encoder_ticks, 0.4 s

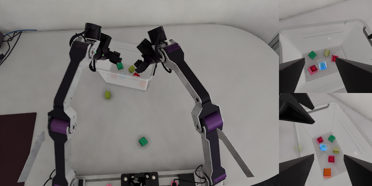R joints 22 127 125 -50 -17 -21, 499 -27 219, 40 50 -77, 77 -63 -1, 57. L joints -17 132 134 -59 11 11, 535 95 222, 48 -34 -81, -51 -86 5, 56. Camera 18 -15 923, 41 0 -91, -5 -100 -2
2304,3493,3465,1475,1849,1805,57,1855,3546,3578,1380,2172,2168,56

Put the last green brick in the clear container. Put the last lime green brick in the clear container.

2299,3517,3489,1476,1849,1805,58,1854,3588,3632,1364,2175,2166,58
